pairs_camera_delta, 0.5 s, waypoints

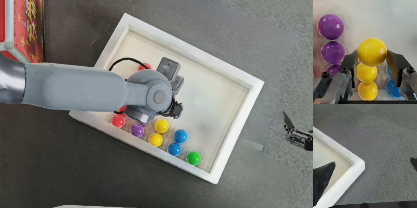R 340 6 963, -18 -67 72, 97 -23 4, 101. L 36 14 1124, 18 12 98, 89 41 -21, 38. Camera 1188, 0 -19 -98

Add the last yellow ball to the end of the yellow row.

L: position x=-2 y=+8 z=+25 rotation rx=+0.0 ry=+0.1 rz=+0.4 grip=-5
